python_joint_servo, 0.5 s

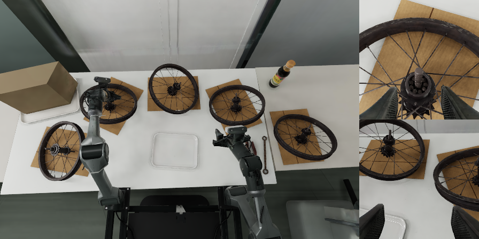R joints 8 51 -51 10 45 0, 264 -232 311, 76 21 -61, 15 -98 -15, 67. L joints 6 119 -105 0 53 10, 527 353 170, 47 9 -88, -9 -98 -15, 43. Camera 0 -10 1193, 34 -2 -94, -3 -100 1
right.servo_j([0.147, 0.890, -0.897, 0.179, 0.777, -0.001])
right.gripper.move(0.067)
left.servo_j([0.097, 2.082, -1.837, 0.003, 0.920, 0.174])
left.gripper.move(0.043)

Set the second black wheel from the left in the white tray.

right.gripper.move(0.066)
left.servo_j([0.093, 2.165, -1.867, 0.010, 0.850, 0.167])
left.gripper.move(0.000)
